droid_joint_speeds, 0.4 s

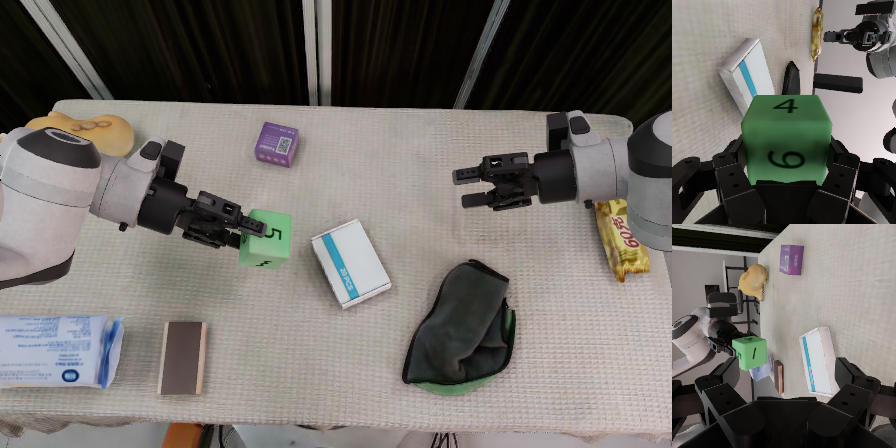R joints -74 61 67 -117 12 124 -69, 547 -172 153, -7 92 -38, 3 -37 -93, 85. L joints 5 20 8 -131 -63 97 13, 444 140 145, -13 -92 -37, 3 -38 92, 64. Camera 204 0 843, 36 2 -93, 9 -100 1

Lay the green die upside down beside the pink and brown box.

[-0.09, -0.20, -0.07, 0.09, -0.17, -0.13, 0.00, 0.00, -0.10, -0.32, 0.03, -0.35, 0.17, 0.35, -0.11, 0.72]
